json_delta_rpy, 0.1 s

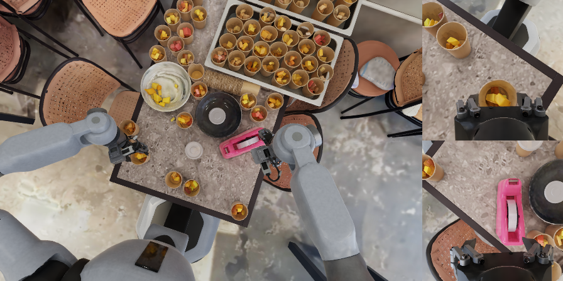R 498 -245 200, -1 1 -100, 75 66 0, 88. L 310 207 84, -27 -21 -94, -62 78 0, 69. Camera 424 -63 1053, 5 1 -100, 31 -95 0

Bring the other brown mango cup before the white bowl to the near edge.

{"right": {"grip": 1.00}, "left": {"position": {"x": -4.5, "y": 1.9, "z": -1.7}, "grip": 0.68}}
